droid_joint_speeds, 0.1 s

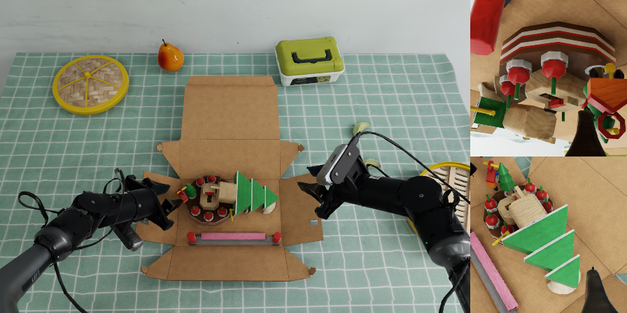R joints 1 73 -48 57 48 -84, 301 -154 196, 46 64 -62, 81 -59 -1, 35. L joints -13 82 -38 -64 26 -91, 303 139 96, 45 -52 -73, 75 67 -1, 40. Camera 0 -3 851, 47 0 -88, 0 -100 0

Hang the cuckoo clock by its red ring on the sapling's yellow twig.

[0.00, 0.00, 0.00, 0.00, 0.00, 0.00, 0.65, 0.00, 0.03, -0.01, -0.03, -0.01, 0.03, 0.61]
